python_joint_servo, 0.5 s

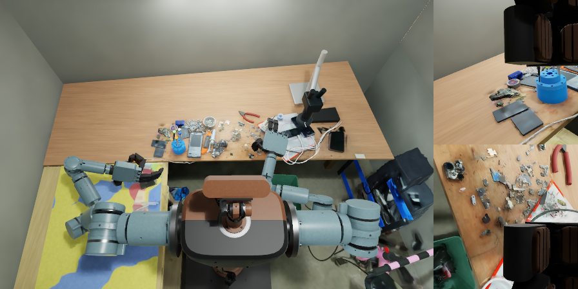R joints 126 -93 6 70 -55 -93 -71, 489 -177 116, 20 24 -95, -75 66 1, 144, tips -78 -43 124, -125 -204 92, -100 -217 87, -14 -82 61, 5 -92 53. L joints -93 -52 -126 80 -103 -130 -16, 366 424 128, 94 4 -35, 3 -100 -1, 147, tips -81 47 121, -118 210 87, -92 222 82, -12 82 61, 8 92 53. Camera -181 35 1255, 50 1 -87, 0 -100 -2
right.servo_j([2.196, -1.618, 0.101, 1.226, -0.965, -1.615, -1.247])
right.gripper.move(0.144)
right.move_thumb(-0.078, -0.043, 0.124)
right.move_index(-0.125, -0.204, 0.092)
right.move_middle(-0.100, -0.217, 0.087)
right.move_ring(-0.014, -0.082, 0.061)
right.move_little(0.005, -0.092, 0.053)
left.servo_j([-1.622, -0.900, -2.203, 1.397, -1.803, -2.268, -0.276])
left.gripper.move(0.147)
left.move_thumb(-0.081, 0.047, 0.121)
left.move_index(-0.118, 0.210, 0.087)
left.move_middle(-0.092, 0.222, 0.082)
left.move_ring(-0.012, 0.082, 0.061)
left.move_little(0.008, 0.092, 0.053)

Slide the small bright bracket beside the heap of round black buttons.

right.servo_j([2.535, -1.622, -0.119, 1.226, -0.606, -1.267, -1.539])
right.gripper.move(0.145)
right.move_thumb(-0.079, -0.043, 0.124)
right.move_index(-0.126, -0.204, 0.092)
right.move_middle(-0.100, -0.216, 0.087)
right.move_ring(-0.014, -0.082, 0.062)
